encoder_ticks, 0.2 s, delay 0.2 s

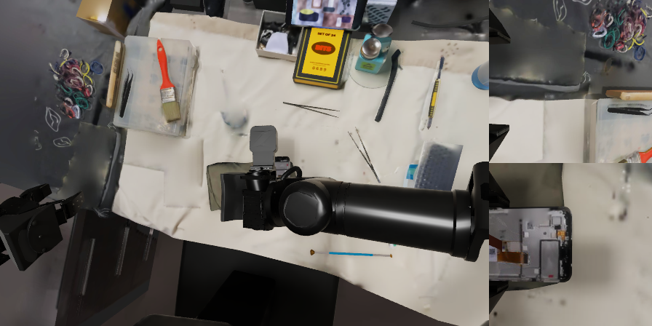R joints -64 -51 107 -129 -143 5 -73, 247 -113 23, -1 0 -100, 3 -100 0, 73. L joints 66 55 62 -146 110 68 38, 243 353 141, 45 -7 -89, -16 -99 0, 83. Camera 303 -205 721, 1 23 -97, 0 -97 -23
1314,1473,3260,575,419,2104,1213,73,2795,2672,2758,390,3304,2818,2483,83

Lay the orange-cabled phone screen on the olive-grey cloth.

1318,1475,3257,579,425,2107,1212,61,2795,2672,2758,390,3304,2818,2483,83
